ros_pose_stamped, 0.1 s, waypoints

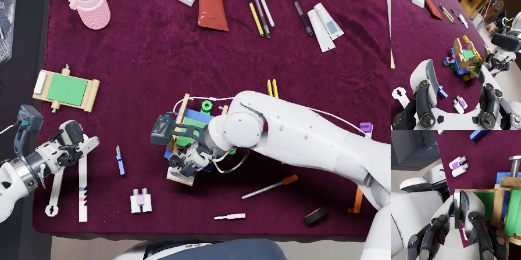R 311 72 139, -32 61 -73, 80 -23 -55, 8. L 379 263 206, 62 -75 -24, -50 -61 61, 70. Camera 118 21 1326, 24 0 -97, 2 -100 0
right_pose: {position: {x: 0.3113, y: 0.0720, z: 0.1393}, orientation: {x: -0.784, y: -0.499, z: -0.028, w: 0.370}}
right_gripper: {position: 0.0081}
left_pose: {position: {x: 0.3787, y: 0.2630, z: 0.2064}, orientation: {x: 0.785, y: -0.075, z: 0.437, w: 0.434}}
left_gripper: {position: 0.0696}

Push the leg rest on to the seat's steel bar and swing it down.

right_pose: {position: {x: 0.3014, y: 0.0733, z: 0.1319}, orientation: {x: -0.786, y: -0.524, z: -0.075, w: 0.318}}
right_gripper: {position: 0.0000}
left_pose: {position: {x: 0.3788, y: 0.2633, z: 0.2061}, orientation: {x: 0.786, y: -0.073, z: 0.434, w: 0.434}}
left_gripper: {position: 0.0694}
